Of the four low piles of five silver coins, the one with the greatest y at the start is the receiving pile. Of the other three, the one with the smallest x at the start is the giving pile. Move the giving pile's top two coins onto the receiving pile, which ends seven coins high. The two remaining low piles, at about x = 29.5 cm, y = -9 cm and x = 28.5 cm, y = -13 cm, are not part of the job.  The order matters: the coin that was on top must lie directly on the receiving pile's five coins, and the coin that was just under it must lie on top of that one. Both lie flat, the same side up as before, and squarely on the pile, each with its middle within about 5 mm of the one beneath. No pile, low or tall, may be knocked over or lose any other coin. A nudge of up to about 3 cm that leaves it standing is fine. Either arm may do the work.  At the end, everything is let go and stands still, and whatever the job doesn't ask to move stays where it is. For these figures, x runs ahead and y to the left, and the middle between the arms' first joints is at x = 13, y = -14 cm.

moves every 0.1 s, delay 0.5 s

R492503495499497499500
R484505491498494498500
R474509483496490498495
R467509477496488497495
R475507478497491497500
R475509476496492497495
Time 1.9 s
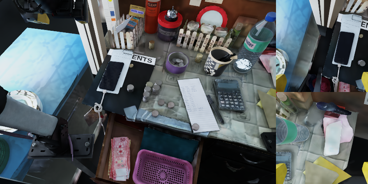C555 R650573371502588547600499498094 L449575367498589545600501503095

R474512475494493497495
R468515473493492497500
R467515471493492497500
R470515470494493496500
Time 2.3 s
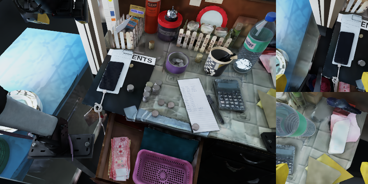C555 R640575367497589545599497512090 L449575367498589545600501503095

R472515471494493496500
R473516471494494496491
R473517472494494495491
R473517473494494495500
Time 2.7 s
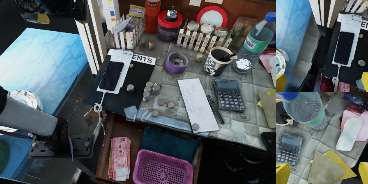C555 R629579361494591541597495525085 L449575367498589545600501503095

R474517474495495495500
R475517475495495495500
R475518476495495495500
R475520477494495495492
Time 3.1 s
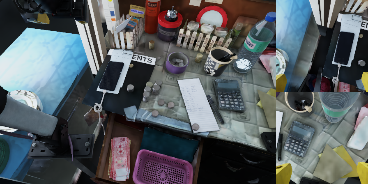C555 R616584353492593535592494539077 L449575367498589545600501503095

R474521478495494494492
R473521480495494495495
R472521481496494495495
R472521481496493496495
